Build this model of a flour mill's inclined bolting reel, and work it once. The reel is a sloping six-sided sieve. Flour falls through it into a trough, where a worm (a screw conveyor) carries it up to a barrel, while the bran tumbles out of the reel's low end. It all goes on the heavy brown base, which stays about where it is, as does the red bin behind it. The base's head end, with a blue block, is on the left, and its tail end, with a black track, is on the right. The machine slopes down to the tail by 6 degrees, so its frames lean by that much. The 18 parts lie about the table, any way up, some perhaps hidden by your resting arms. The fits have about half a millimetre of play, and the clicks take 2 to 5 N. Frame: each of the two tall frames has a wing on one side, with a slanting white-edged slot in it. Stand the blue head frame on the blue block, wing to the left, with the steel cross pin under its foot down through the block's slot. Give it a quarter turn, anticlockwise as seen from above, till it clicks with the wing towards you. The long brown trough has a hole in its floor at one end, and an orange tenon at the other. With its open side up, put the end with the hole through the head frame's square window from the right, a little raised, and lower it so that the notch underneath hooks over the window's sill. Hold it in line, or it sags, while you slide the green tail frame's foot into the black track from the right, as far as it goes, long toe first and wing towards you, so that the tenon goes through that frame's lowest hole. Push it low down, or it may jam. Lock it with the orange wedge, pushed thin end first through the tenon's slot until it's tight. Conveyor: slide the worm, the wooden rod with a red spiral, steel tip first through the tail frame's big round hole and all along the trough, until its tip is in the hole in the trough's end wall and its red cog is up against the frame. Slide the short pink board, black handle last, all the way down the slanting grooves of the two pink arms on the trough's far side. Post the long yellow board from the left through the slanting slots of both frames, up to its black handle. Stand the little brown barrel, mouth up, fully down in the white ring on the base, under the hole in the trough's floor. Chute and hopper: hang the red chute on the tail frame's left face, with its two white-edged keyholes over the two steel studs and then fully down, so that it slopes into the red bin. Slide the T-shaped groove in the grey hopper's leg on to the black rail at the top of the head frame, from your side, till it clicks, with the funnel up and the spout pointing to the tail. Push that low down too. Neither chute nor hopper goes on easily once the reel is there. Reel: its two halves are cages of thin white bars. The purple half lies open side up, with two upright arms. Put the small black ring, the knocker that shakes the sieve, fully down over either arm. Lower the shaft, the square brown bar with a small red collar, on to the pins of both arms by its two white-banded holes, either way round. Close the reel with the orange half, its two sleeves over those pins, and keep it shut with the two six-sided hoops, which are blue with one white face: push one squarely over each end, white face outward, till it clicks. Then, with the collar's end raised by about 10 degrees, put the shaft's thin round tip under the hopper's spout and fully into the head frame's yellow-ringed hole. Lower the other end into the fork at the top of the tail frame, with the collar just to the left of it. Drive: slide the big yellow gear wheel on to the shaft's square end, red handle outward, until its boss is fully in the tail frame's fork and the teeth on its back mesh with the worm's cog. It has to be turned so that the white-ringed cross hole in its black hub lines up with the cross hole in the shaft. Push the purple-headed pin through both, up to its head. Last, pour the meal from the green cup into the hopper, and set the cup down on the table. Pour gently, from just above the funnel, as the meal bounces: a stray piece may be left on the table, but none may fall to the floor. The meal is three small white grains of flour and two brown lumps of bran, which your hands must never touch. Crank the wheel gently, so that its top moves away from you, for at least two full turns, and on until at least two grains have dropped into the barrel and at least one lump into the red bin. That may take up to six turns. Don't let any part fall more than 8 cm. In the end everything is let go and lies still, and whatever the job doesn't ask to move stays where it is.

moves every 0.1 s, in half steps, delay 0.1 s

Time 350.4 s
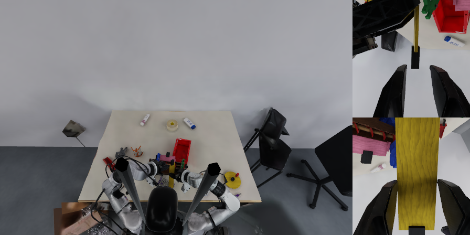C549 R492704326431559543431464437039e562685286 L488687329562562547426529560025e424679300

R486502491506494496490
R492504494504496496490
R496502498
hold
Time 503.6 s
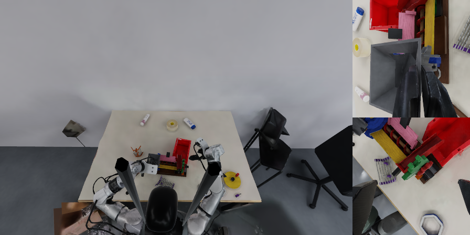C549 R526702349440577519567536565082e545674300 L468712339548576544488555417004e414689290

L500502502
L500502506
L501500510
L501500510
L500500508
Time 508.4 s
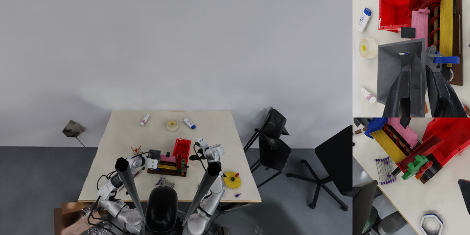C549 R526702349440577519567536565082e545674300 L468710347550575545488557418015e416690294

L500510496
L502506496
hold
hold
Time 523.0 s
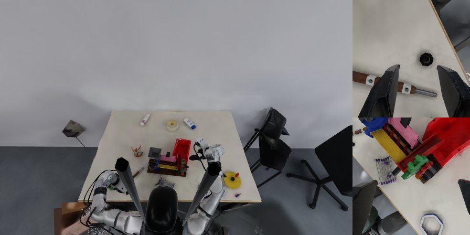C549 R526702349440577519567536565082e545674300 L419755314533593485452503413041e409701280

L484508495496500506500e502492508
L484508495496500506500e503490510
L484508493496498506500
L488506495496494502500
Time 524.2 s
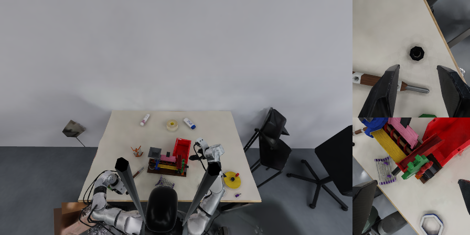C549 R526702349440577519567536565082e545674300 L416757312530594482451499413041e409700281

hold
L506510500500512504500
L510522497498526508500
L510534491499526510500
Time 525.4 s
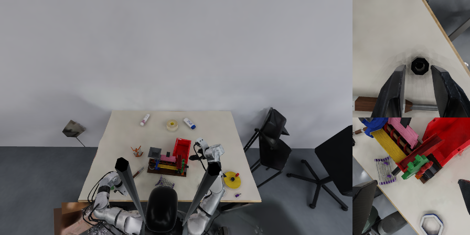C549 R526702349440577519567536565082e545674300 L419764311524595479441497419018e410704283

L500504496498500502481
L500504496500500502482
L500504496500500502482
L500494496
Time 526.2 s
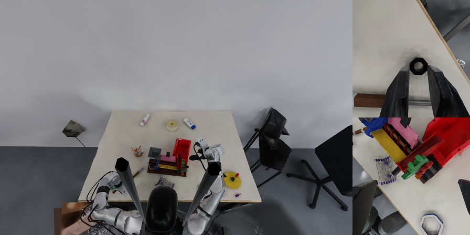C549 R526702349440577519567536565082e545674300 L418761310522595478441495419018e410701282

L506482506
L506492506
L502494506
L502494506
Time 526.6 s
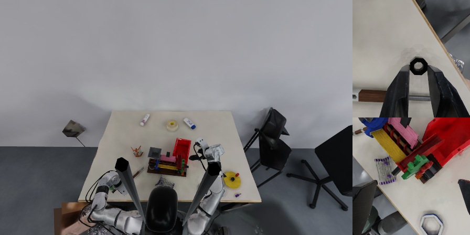C549 R526702349440577519567536565082e545674300 L419759311522595478441495419018e409700281

L502492506
L504494504
L502496502
hold
hold
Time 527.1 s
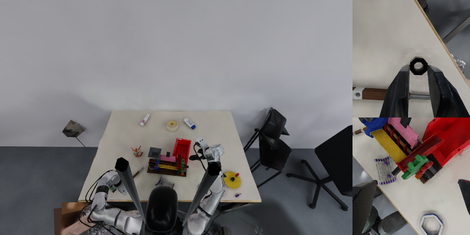C549 R526702349440577519567536565082e545674300 L419758311523595479441496419018e409700281

hold
L527490511502500498490
L553480521
L569476526502498496490
L575476520502496496490
L579478512500494496490
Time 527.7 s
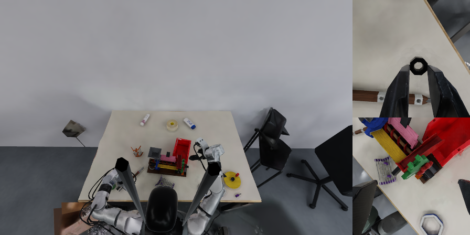C549 R526702349440577519567536565082e545674300 L429755315525595481442499419018e410699282

L583478510500496496490
L585480508500494494490
L586484504500494494490
L584486500498492494490
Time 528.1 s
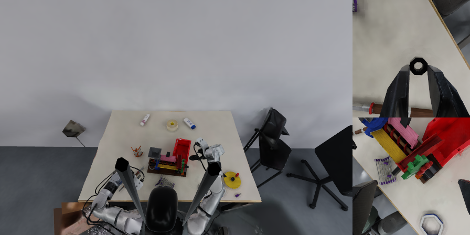C549 R526702349440577519567536565082e545674300 L443751317528594482444501417018e411699284

L584490502498492494490
L586496504498490492490
L584500506500490492490e520514539
L578488498500494496490e522504537
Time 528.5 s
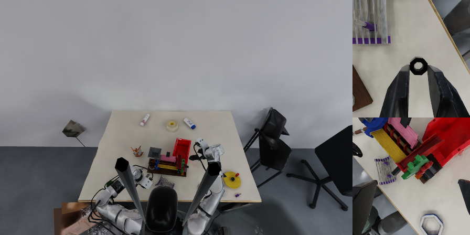C549 R526702349440577519567536565082e545674300 L458749318533593484448504415018e413701289

L573476486
L569472478
L572478490496498504490
L576484500496496508490
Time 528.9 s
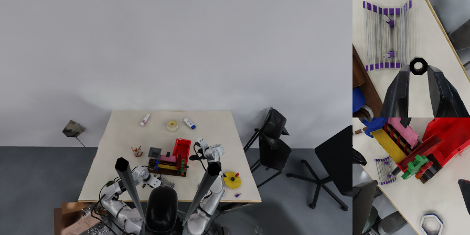C549 R526702349440577519567536565082e545674300 L471744316534593484449504414018e419702297

L575488508497496510490
L538496508499496510490
L531508514503496510490
L531514516505496512490e539486528
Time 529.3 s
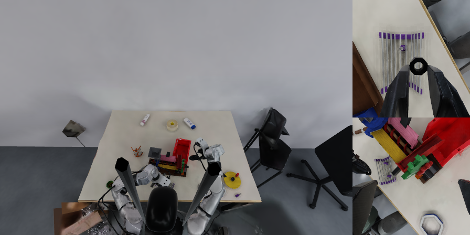C549 R526702349440577519567536565082e545674300 L480743317531593481450499413018e428702306

L539512518507498512490e548484532
L531514512503496510490
L522512507500496506490
L512512507
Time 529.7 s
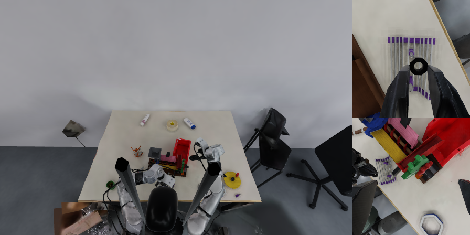C549 R526702349440577519567536565082e545674300 L486745319525595483451497413018e433701309

L506514508
L506516506
L506518504
L506516506
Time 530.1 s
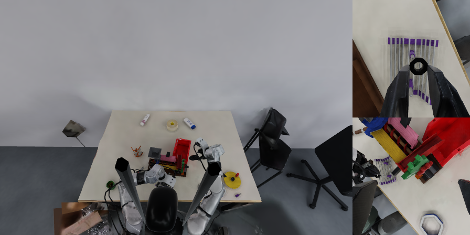C549 R526702349440577519567536565082e545674300 L486747319525595482453496412018e434702310

L506516508506504500490
L508510506504504500490
L506506506
L506502506
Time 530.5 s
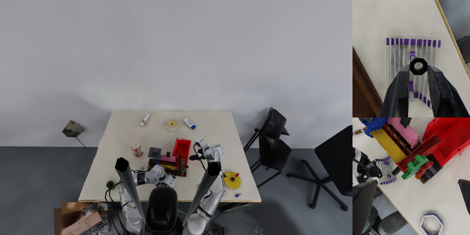C549 R526702349440577519567536565082e545674300 L486749319525595482452496412018e434703310

L506500504506502500490
L506500504506502500490
L504500504
L504500504
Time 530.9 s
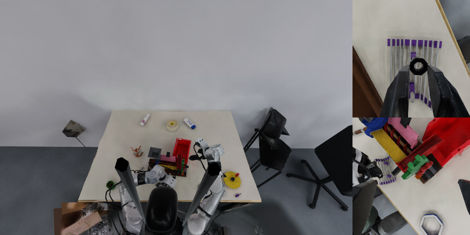C549 R526702349440577519567536565082e545674300 L487749319525595483452497412018e435703310

hold
hold
hold
hold
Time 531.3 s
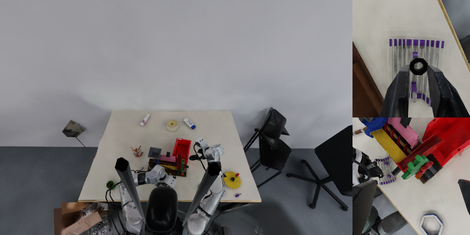C549 R526702349440577519567536565082e545674300 L487749320525595484451498413018e435704310

hold
L500504500
L500508500500498502490
L500510502
L500512502
L500514502
L500516500
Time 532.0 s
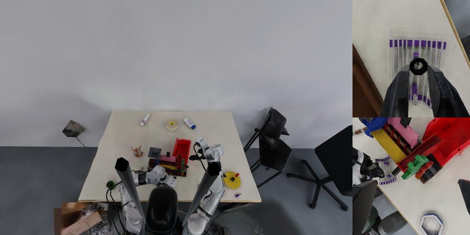C549 R526702349440577519567536565082e545674300 L487751320524596484452498412018e435704310

L500514500
L498516502
L498518502
L498516500
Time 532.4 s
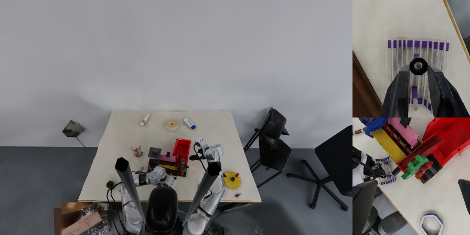C549 R526702349440577519567536565082e545674300 L487754320524596484452498412018e436706310

L500516500
L500516500
L500514500
L498512500
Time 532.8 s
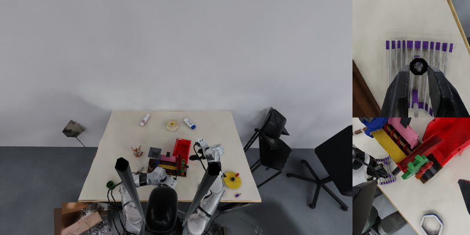C549 R526702349440577519567536565082e545674300 L487756320524596484452498412018e436707309

L498510500
L498508500
L500508500
L500508500
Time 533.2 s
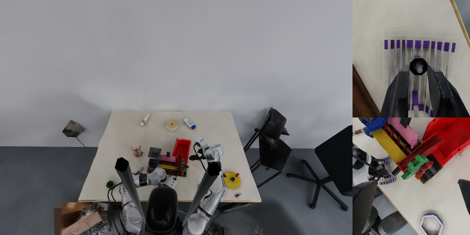C549 R526702349440577519567536565082e545674300 L487757320524596484452498412018e436708309

L500510500
L498512500
L498512498
L498514498
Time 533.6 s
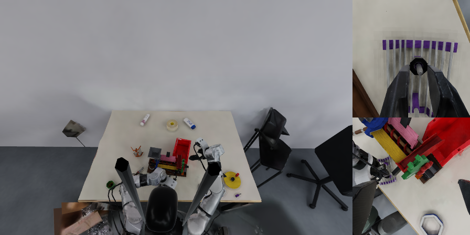C549 R526702349440577519567536565082e545674300 L487759320524596484452498412018e436709309

L500516500
L500514500
L500512500
L498510498
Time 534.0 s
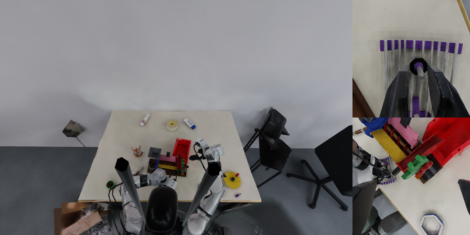C549 R526702349440577519567536565082e545674300 L487761320524596484452498412018e436710309

L498506498
hold
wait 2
L498502500500500502514
L498502500500498502506
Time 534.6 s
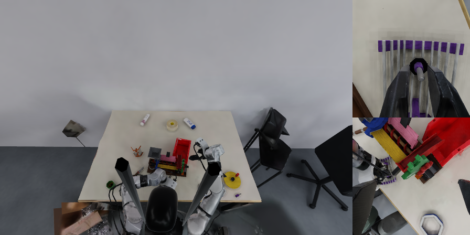C549 R526702349440577519567536565082e545674300 L487762320524596484452498412019e436710309

hold
hold
hold
hold
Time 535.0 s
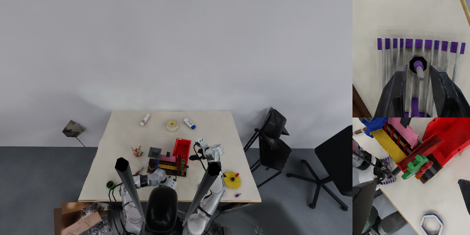C549 R526702349440577519567536565082e545674300 L487762320524596485453497412024e436710309

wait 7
L496480502
L492460506
L484440505500494500500
L480432501498486502500
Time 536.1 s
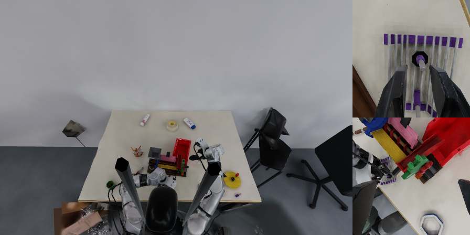C549 R526702349440577519567536565082e545674300 L486757321523596487453499412024e435707309

L470432496496474506511
L462436494495464510511
L450448495495458512506
L444460497495456512500
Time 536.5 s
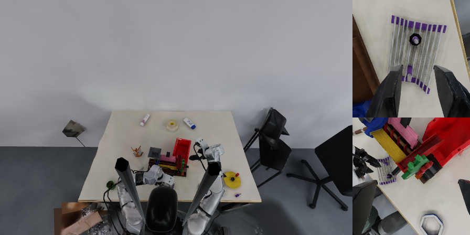C549 R526702349440577519567536565082e545674300 L479745321520598491470497405034e431700308

L438476503493456510500
L438486509492456508500
L433498517492456506500
L429506520492456504500
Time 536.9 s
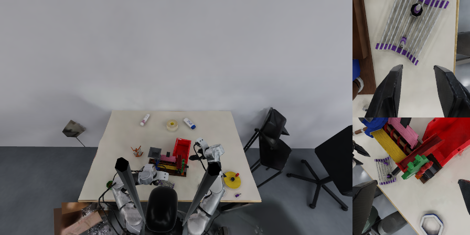C549 R526702349440577519567536565082e545674300 L469742323516599493495494400034e426697305

L423514518494456502500
L421514516494456502500
L447510513498470500500e475492473
L446508511498474500500
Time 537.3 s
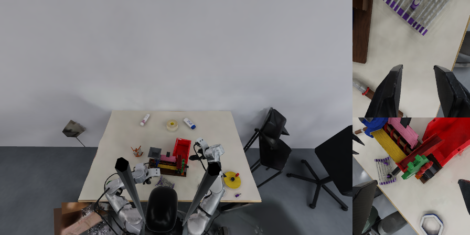C549 R526702349440577519567536565082e545674300 L456744326515599494520492402034e420696300

L436514503498472502500
L432514501498472502500
L432514501500470502500
L428514506502468504500
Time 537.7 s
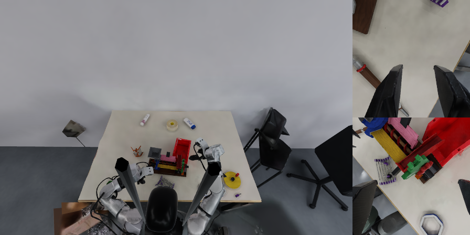C549 R526702349440577519567536565082e545674300 L445746326513599496534492406034e416695294

L434512503500470504500
L434514505502470504500
L426518506502466506500
L440514503502472504500
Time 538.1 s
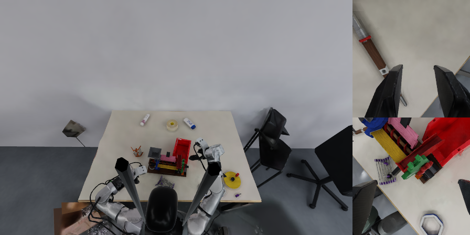C549 R526702349440577519567536565082e545674300 L433750326510600499550494414034e413695290

L446512505502472504500
L448514503502472506500
L446516501500470506500
L462510500500480504500
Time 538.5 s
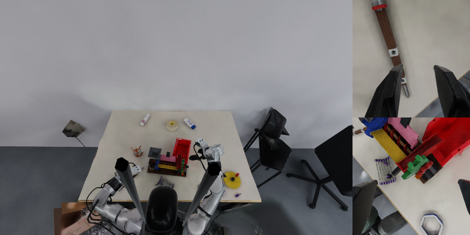C549 R526702349440577519567536565082e545674300 L425752327506600502562497422034e412695288

L466510500500482504500
L468510498500482504500
L468510496500482504500
L472508495500484502500
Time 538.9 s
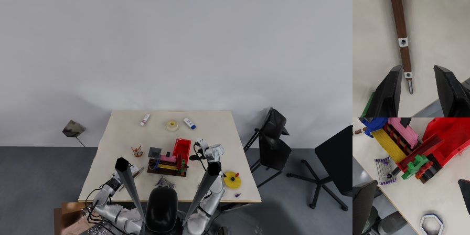C549 R526702349440577519567536565082e545674300 L421754327504600503568499427034e412696287

L474506495500486502500
L474506497500486502500
L476506497500488502500
L476508495498488502500
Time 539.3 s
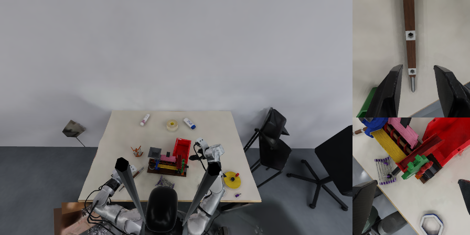C549 R526702349440577519567536565082e545674300 L418755327502600503573501431034e411696287

L482506495498490502500
L486504497498492502500
L492502494
L492502494
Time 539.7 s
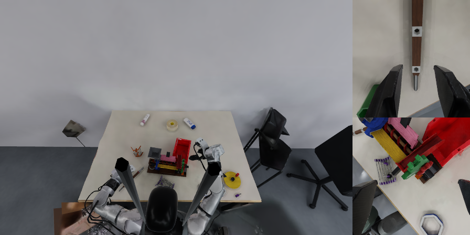C549 R526702349440577519567536565082e545674300 L417756327501600503574501433034e411696287

L492500494
L492500496
L494500496
L494502496
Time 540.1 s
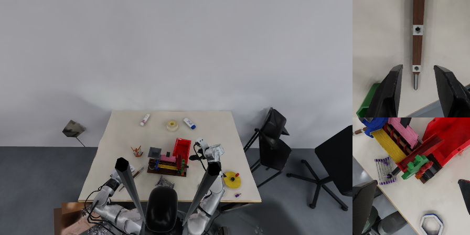C549 R526702349440577519567536565082e545674300 L416755327501600503575501434034e411696286

L498502496
hold
hold
hold
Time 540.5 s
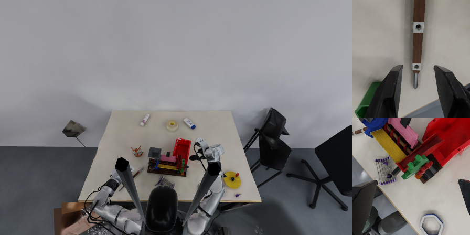C549 R526702349440577519567536565082e545674300 L416756327501600502576501435034e411697286

L500516502
L500532502502500500500
L502538504
L504534504
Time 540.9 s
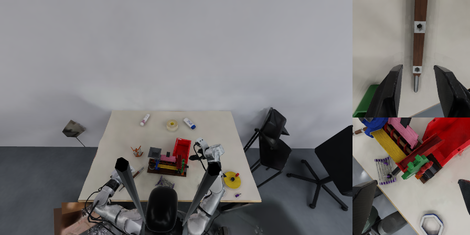C549 R526702349440577519567536565082e545674300 L415760326500600502576501435034e411698287

L504526506
L502522504
L502514504
L502508502
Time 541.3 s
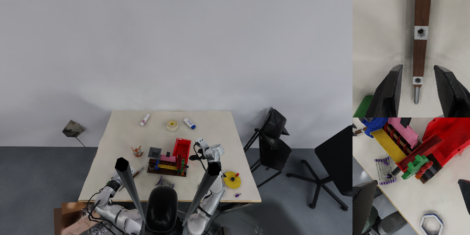C549 R526702349440577519567536565082e545674300 L415764327501600503576502435034e412700287

L502502502500502500465
L504502502500502498465
L504502500500500498479
L504502502500500498489
